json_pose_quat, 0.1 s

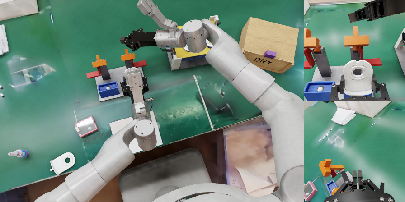R 604 -11 181, 46 78 -43, 72 -61 -34, 3. L 483 0 108, 87 -9 -48, -11 -99 0, 54. Camera 173 37 1036, 22 -8 -97, -33 -94 0
{"right": {"position": [0.604, -0.011, 0.181], "rotation": [0.350, -0.801, -0.270, -0.404], "gripper": 0.003}, "left": {"position": [0.483, 0.000, 0.108], "rotation": [0.028, 0.860, -0.046, 0.508], "gripper": 0.054}}

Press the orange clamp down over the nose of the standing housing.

{"right": {"gripper": 0.002}, "left": {"position": [0.492, -0.001, 0.107], "rotation": [0.027, 0.860, -0.043, 0.508], "gripper": 0.013}}
